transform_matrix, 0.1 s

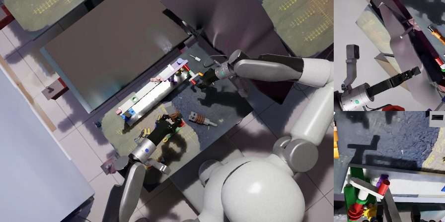R 405 -184 145, 21 40 -89, -40 87 29, 33. L 360 4 281, 15 -94 -29, 61 33 -72, 38. Camera 329 67 1302, 6 -5 -100, -63 -77 0
right matrix: -0.892 -0.403 0.206 0.405 -0.301 0.868 0.396 -0.184 -0.338 0.292 -0.895 0.145; gripper: 0.033
left matrix: -0.775 0.612 0.155 0.360 0.069 0.325 -0.943 0.004 -0.628 -0.721 -0.294 0.281; gripper: 0.038

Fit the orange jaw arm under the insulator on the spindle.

right matrix: -0.898 -0.392 0.201 0.404 -0.313 0.889 0.334 -0.198 -0.309 0.237 -0.921 0.123
left matrix: -0.776 0.612 0.156 0.360 0.068 0.326 -0.943 0.004 -0.628 -0.721 -0.295 0.281; gripper: 0.000
